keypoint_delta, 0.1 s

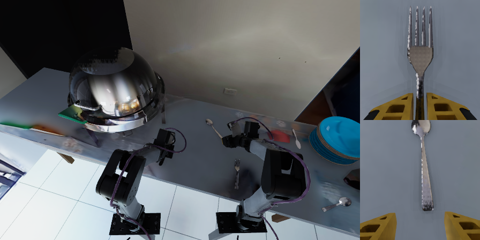R 293 782 517, -31 72 62, 92 5 40, 40. L -43 817 463, 18 83 53, 95 -1 -30, 8. Camera 850, 2 77 63, 100 -3 0

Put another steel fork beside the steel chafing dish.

R503498508493491506499487515 L499519500486496511501495505
